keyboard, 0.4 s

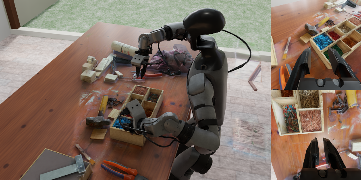R 21 728 1100, -14 95 -28, -91 -2 40, 13. L -28 711 753, -51 53 68, 80 -1 60, 39. Camera 837, 0 59 80, 100 0 0

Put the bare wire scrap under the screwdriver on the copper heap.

R> a37 f53 w68 i3 e13 j1 x1
